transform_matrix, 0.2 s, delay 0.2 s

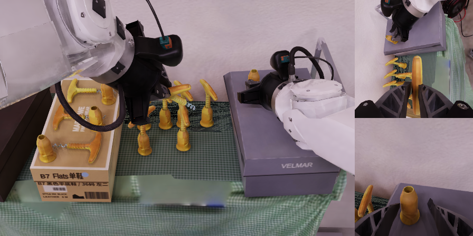R 716 -137 146, 87 21 -44, 25 -97 3, 45. L 514 45 294, 46 -41 -79, -88 -10 -46, 13. Camera 14 5 728, 71 3 -70, 3 -100 -2
right matrix: 0.422 0.251 0.871 0.716 0.133 -0.968 0.215 -0.137 0.897 0.025 -0.442 0.146; gripper: 0.045
left matrix: -0.111 -0.882 0.459 0.514 -0.907 -0.099 -0.409 0.045 0.406 -0.461 -0.789 0.294; gripper: 0.013

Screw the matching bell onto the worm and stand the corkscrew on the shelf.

right matrix: 0.420 0.252 0.872 0.730 0.132 -0.967 0.216 -0.131 0.898 0.025 -0.440 0.140; gripper: 0.046
left matrix: -0.110 -0.882 0.458 0.514 -0.907 -0.099 -0.409 0.045 0.406 -0.461 -0.789 0.295; gripper: 0.000
